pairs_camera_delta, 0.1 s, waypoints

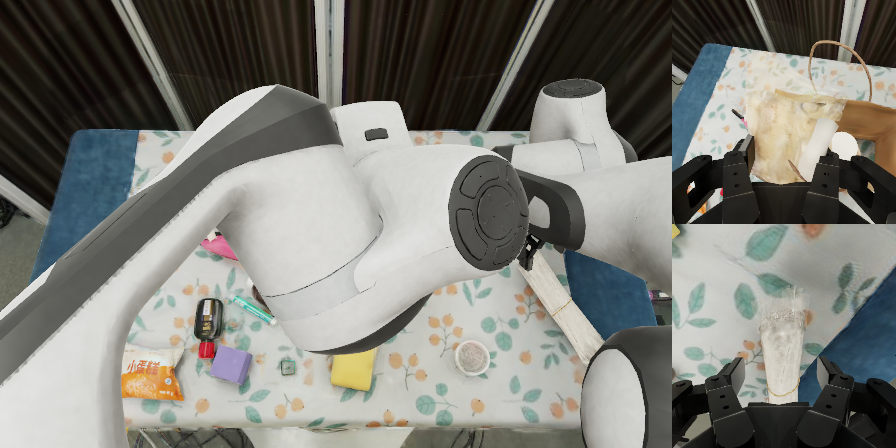R 368 54 819, 20 70 69, 89 -42 17, 64. L -23 -37 578, -35 -9 93, 93 -18 33, 45. Camera 860, -2 -40 -92

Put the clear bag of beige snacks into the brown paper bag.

R: position x=+0 y=+0 z=-1 rotation rx=+0.5 ry=-0.1 rz=+0.4 | L: position x=-10 y=-33 z=+25 rotation rx=+0.2 ry=+0.1 rz=-0.7 grip=-15
